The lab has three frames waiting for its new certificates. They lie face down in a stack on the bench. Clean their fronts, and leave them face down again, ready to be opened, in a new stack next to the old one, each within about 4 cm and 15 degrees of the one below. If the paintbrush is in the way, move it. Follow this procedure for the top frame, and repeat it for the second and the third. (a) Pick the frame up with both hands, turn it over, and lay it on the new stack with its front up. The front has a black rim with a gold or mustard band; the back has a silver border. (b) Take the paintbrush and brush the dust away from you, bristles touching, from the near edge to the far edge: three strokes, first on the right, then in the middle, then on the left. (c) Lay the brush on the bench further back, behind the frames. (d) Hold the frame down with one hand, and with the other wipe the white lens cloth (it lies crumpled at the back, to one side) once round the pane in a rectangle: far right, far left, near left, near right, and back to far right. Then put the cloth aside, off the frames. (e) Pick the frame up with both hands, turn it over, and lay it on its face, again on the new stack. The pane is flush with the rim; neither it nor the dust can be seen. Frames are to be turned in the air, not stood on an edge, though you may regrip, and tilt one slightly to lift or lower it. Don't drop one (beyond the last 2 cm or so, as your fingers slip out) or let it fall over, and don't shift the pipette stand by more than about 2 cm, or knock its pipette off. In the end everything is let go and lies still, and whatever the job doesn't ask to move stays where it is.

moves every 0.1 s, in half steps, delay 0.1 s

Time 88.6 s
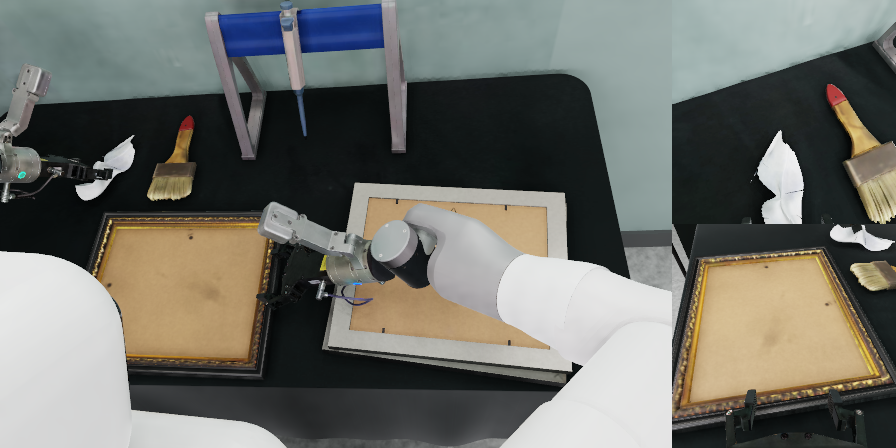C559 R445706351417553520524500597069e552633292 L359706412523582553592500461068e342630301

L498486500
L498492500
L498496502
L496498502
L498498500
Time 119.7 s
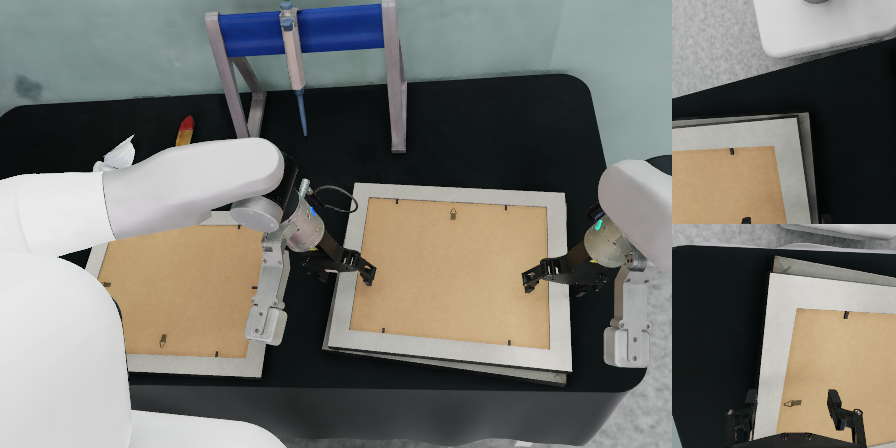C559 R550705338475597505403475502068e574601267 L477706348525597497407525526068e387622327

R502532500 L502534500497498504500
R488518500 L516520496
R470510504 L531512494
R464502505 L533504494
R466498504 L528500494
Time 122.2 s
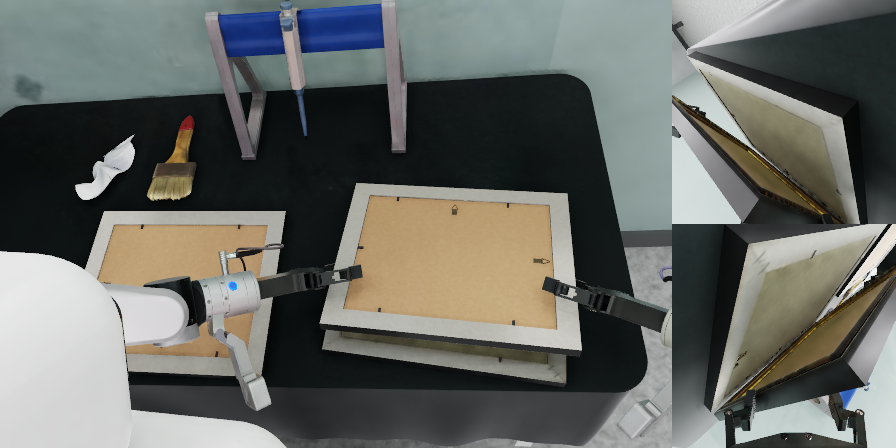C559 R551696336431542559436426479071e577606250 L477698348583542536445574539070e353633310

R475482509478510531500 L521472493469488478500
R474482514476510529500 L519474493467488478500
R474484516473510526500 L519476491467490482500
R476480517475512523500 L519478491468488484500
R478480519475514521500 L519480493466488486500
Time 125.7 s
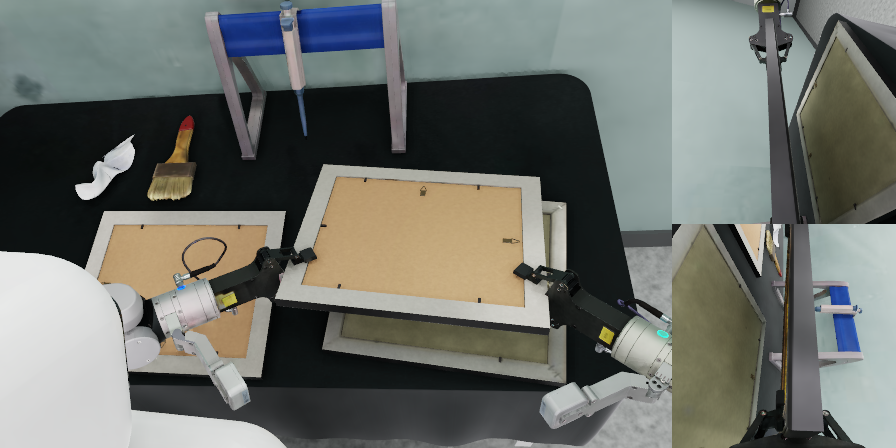C559 R534683335429518568503404529015e577606245 L466683346589520542491596473015e340637293

R433436479472500518490 L438430488468512502490
R432438477470498518490 L436430488468512504490
R434438476470496516490 L438430488466512504490
R437438478470494516490 L440432490466510504490
R441436479470492518490 L442434491468508504490
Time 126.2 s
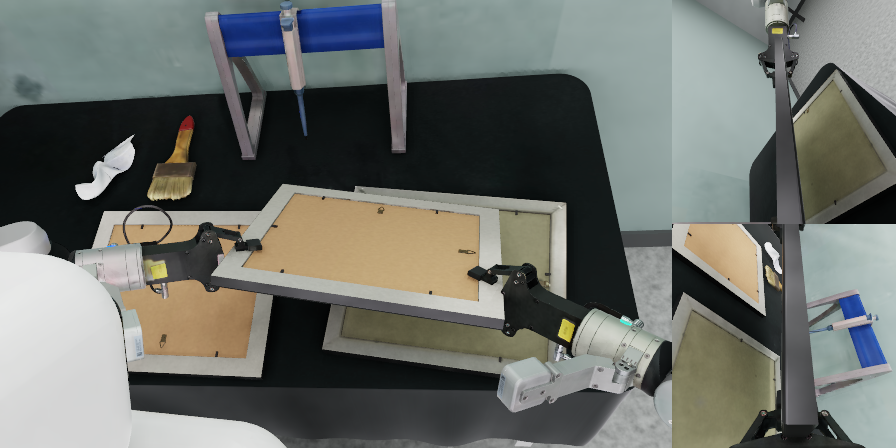C559 R517671329426528561516419556014e576602230 L451667342591533523484581444014e328620286

R443438479470492518490 L444436489466508504490
R452442484470492516490 L450438488466506502490
R456444488470490516490 L452442490466504500490
R462446491472488518490 L458448489466502498490
R467448494470488518490 L461452491465502496490
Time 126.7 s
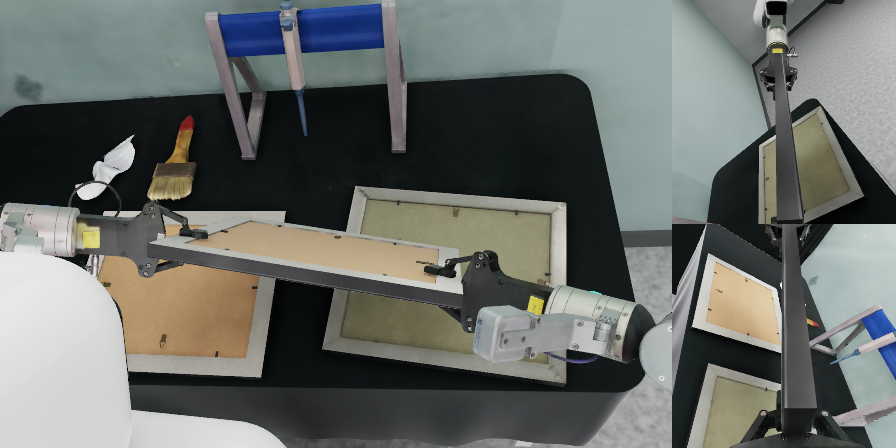C559 R504658324417532545521443579014e575600226 L438652337592539505479558421014e324610279

R473450497470488516490 L464456491463500497490
R476450501472486516490 L469458492463496497490
R481454507472486518490 L473460491465494492490
R483460508472488518490 L475462491464496491490
R485464510472488520490 L477466495464494491490
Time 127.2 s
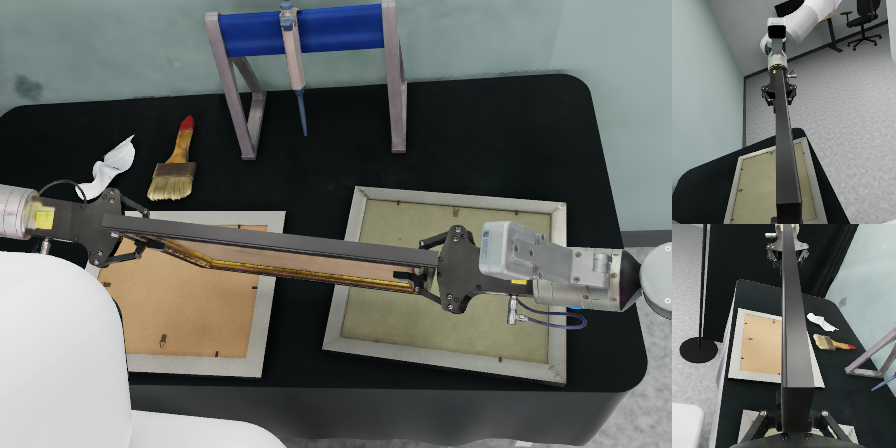C559 R497646323407528526518472594014e576601234 L431641334594534493483529406014e322607276

R488464514472488520490 L479468497466494490490
R488468516470490520490 L479472497466492488490
R488470516471490522490 L478474499466492488490
R486476518471492524490 L478480501464492487490
R487482522471494524490 L478482505466492486490
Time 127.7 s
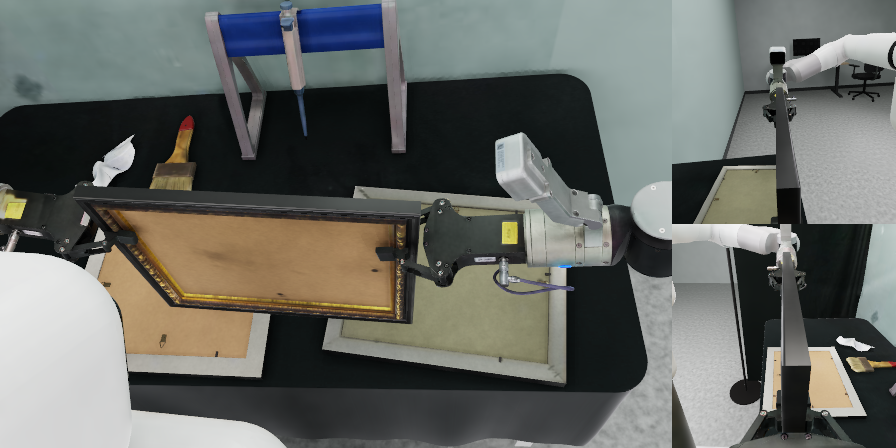C559 R493638325401514510511501599014e577604246 L427633333597521490490500401014e321605273

R487490522471496524490 L477488507466490486490
R485492522471496524490 L477488509466490484490
R483498524469498524490 L475494511466490484490
R481502527469500524490e492530535 L474498514468490486490
R479508527469504524490e492534531 L472504518468488484490
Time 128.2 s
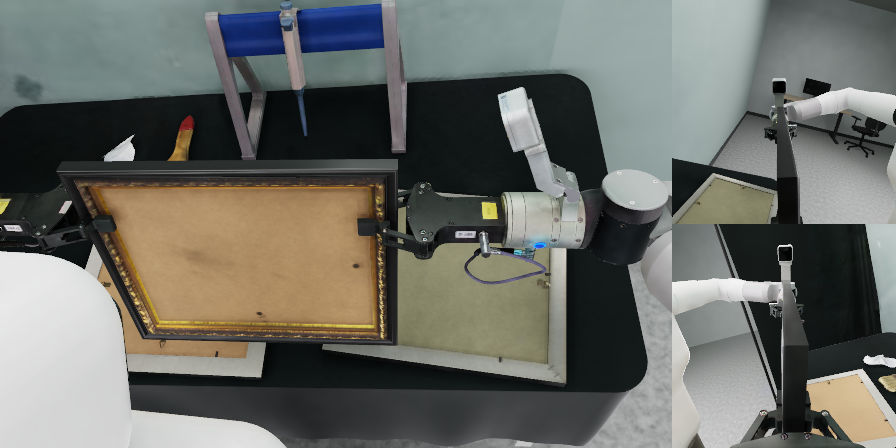C559 R488635331400494506504529596014e576608257 L421630335600506495497471404014e321604271

R478510529469506526490 L470506520468488484490
R474520530469506524490 L467516524468488484490
R472526532469508522490 L465520527468486484490
R468534534466510521490 L461532529466486484490
R466542537466510521490 L460540533466486484490
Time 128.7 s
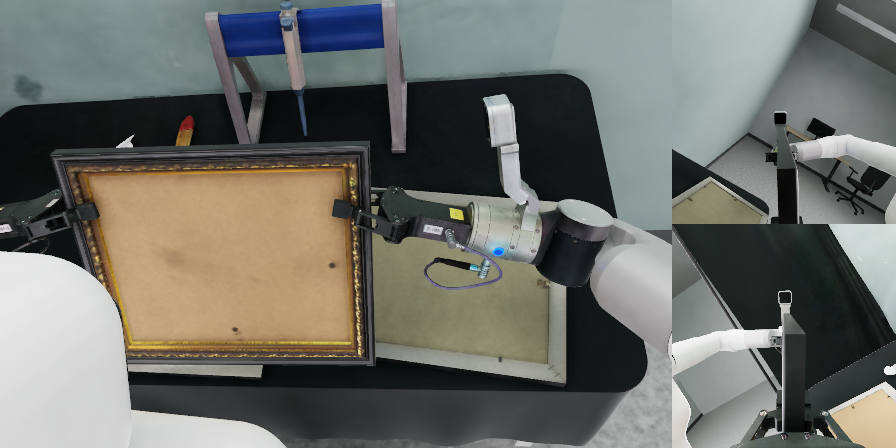C559 R481638339405475516500555584014e574616266 L414633341600493506501446416014e321605271

R464550537468510518490 L460546535470484484490
R462554533470510514490 L458550536472484486490
R473540524479508509490 L469540526478490489490
R475542521481510507490 L471542526481490492490
R469548528479512507490e481540511 L467550528479488493490
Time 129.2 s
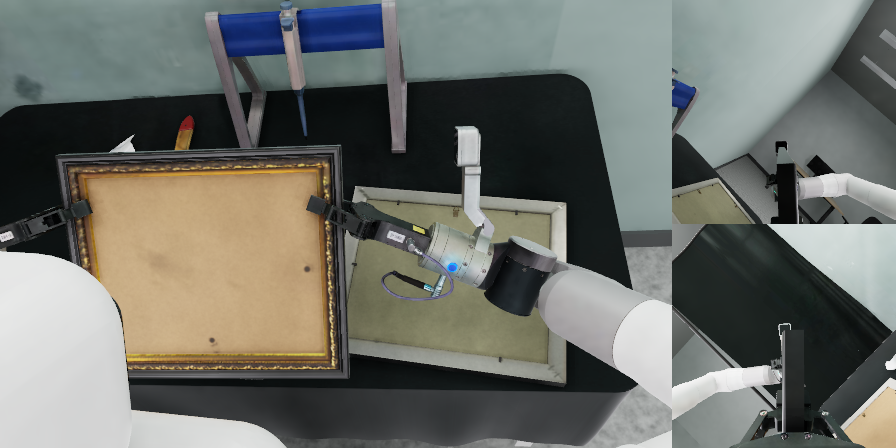C559 R472648347410469531498573568014e569624273 L405644349597485521503427431014e322608273

R465554529476512505490e479542511 L464556531477486493490
R467554528478514501490 L466558531479484497490
R467554528479516497490 L465560529482484500490
R467554528481518496490 L465562529480484503490
R480530517490510497484 L478540517486490502490
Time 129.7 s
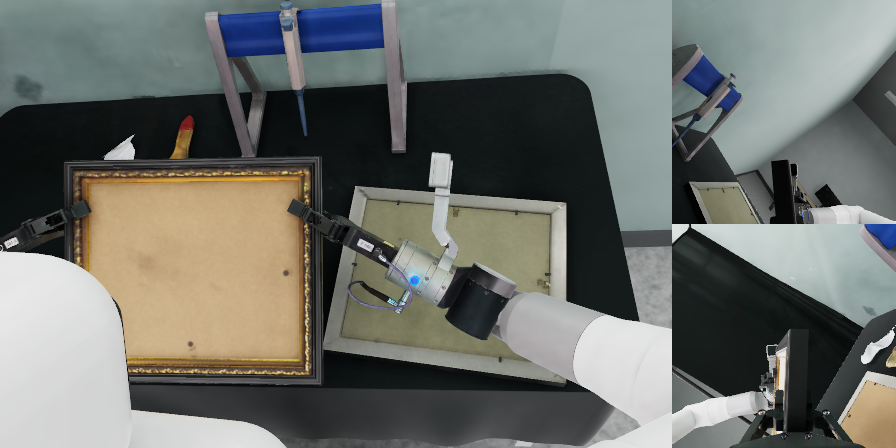C559 R464662354416476548505585552017e565632275 L396657357592486536509417445016e323612276

R477530513489508495483 L480542515488490504490e501518496
R471544522485514492483 L473554524487486506490e504522498
R463552523483516492482 L465566525483484506490
R477528513491508495481 L481542512488492504490
R477528513491508495480 L484542514491492505490
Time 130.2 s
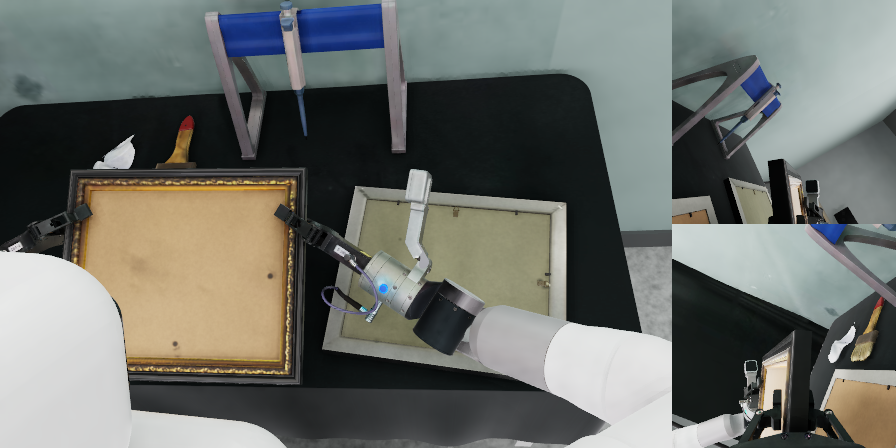C559 R458673359421488559516590540021e561637278 L389668363588495547518412456019e323616276

R471542522487512490480 L477556521487488508490
R466544521487512490490 L472562520485488508490
R466542521489512489478e473530510 L472562520485488508480
R465548523486512488477e467532512 L473566522485488510479
R472534518491510493476 L480552515489492507479
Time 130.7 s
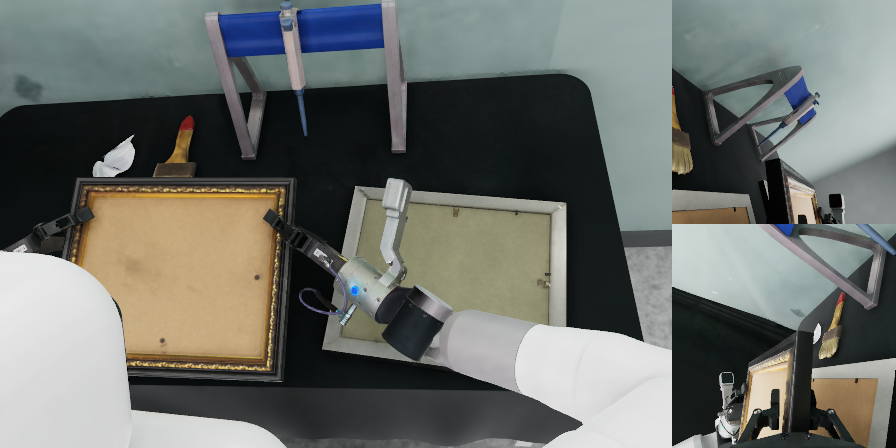C559 R451685364427504568529592526025e556641281 L381681369582506557529410468023e325619278

R468532518491508493475 L480550517489492507490
R464542521489510489475 L477560521487490508490
R469524512493506495474 L484542514493494505490
R469524510495504495490 L488540514493496505490
R464536515491506491490 L482552520489494507490
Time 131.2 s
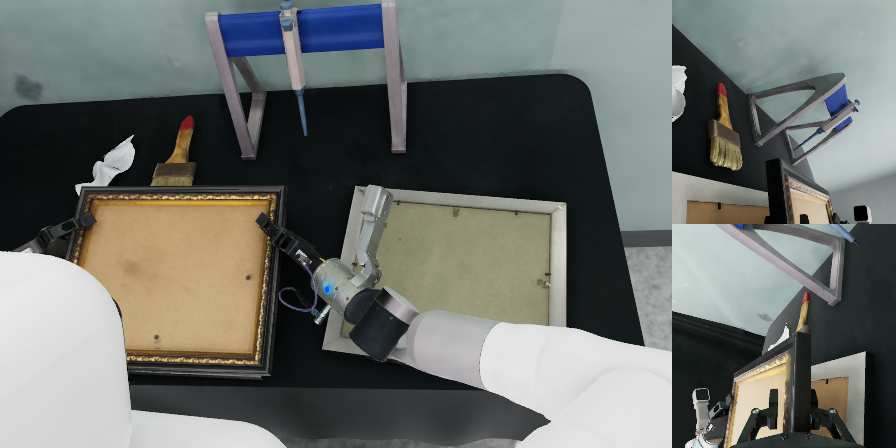C559 R446695369435516574539591514028e549646285 L375693374577517562537410478026e326623280

R460544517489506491490 L479560523489492507490
R458538518491504493490 L481554523491492505490
R469520510496502497490 L494534513494496503490
R480502501492500487514 L506514501492500513514
R483496494487500476509 L514506496489500526510
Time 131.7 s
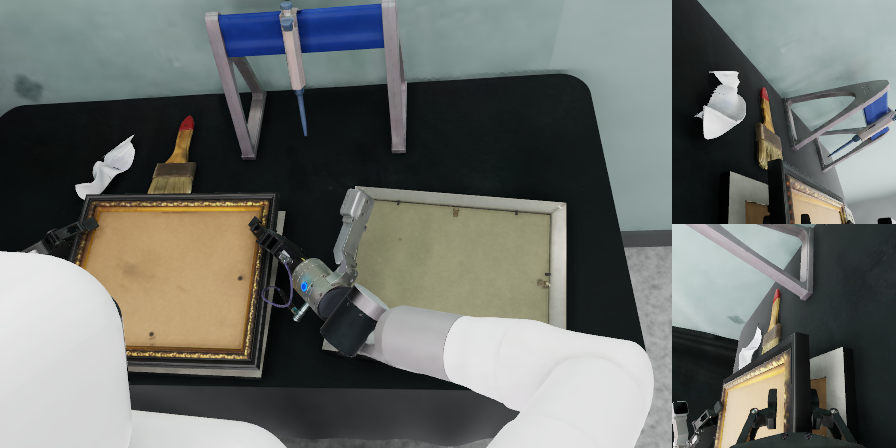C559 R441706373442529576548588503030e541649289 L369704379571528565546412488029e329627283

R483496496492498471514e493482523 L510504497496500531515e481470476
R492506499498498470507e486488520 L502508500502500530509
R502510498500500470500 L494510499503500520505
R510506501500500470500 L484506500501500510500
R514500502500500482500 L476502503
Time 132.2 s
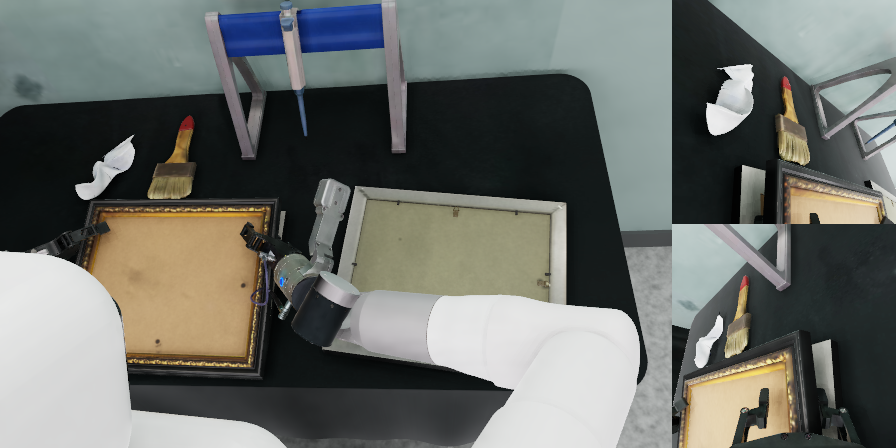C559 R441709372453549574570572496045e539645295 L369708378562546564565425490045e326622280

R516496502 L474500503
R522498501 L474500503
R523498503 L476500503
R517500504 L484498502
R516490502 L486488502
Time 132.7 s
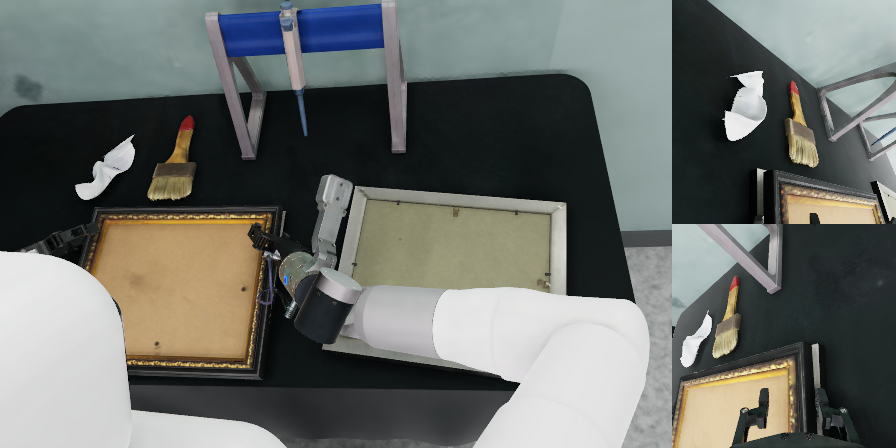C559 R444708372456551574573568496045e541642295 L364708379561546564566426491045e326622280

R520480501 L480480503
R517486504 L482484502
R511494505 L490492501
R506500503 L496498499
R506500503
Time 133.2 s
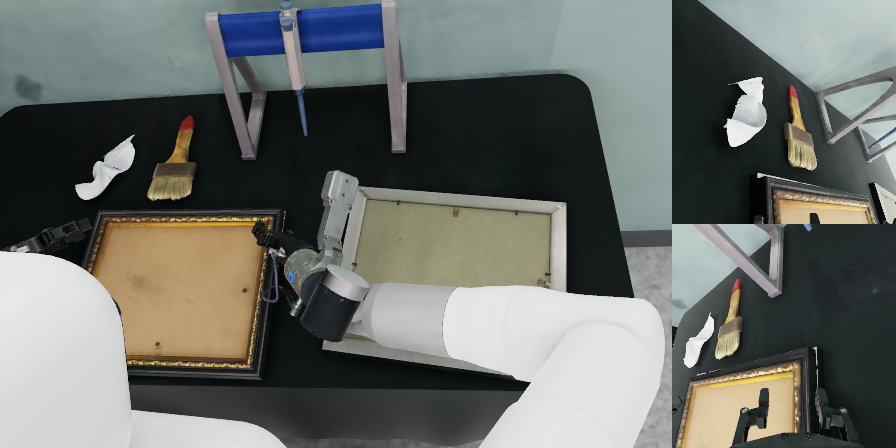C559 R446706371455551573573568497045e543641295 L362706379561546564566426490045e325621279

R504500503
R504500503
R504502503
R504502501
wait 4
R500492500506490497523 L499472508502500512524
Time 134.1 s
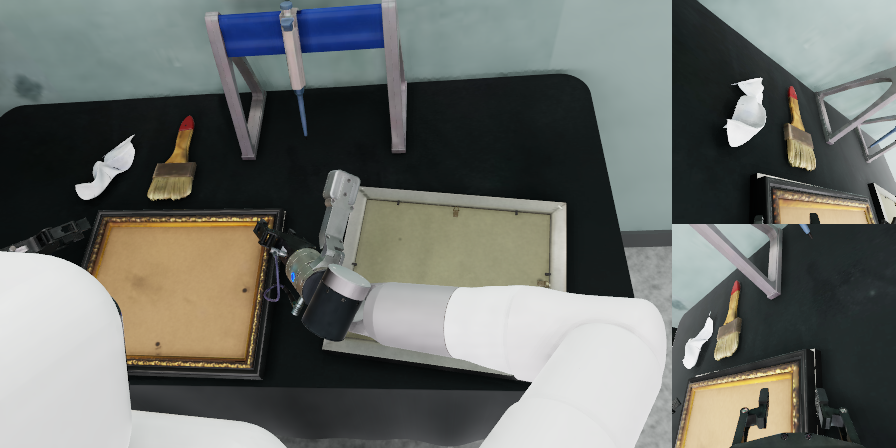C559 R447706372456551574573568497045e544640295 L362705379561546564566426490045e325620279

R500484498509482493523 L500444516501500522524
R504480499511482491516 L505422522503500524516
R503478496511480491500 L523434535503500526500
R505480491511478491500 L538452547502502528500
R507482493511480493500 L549460548501504522500
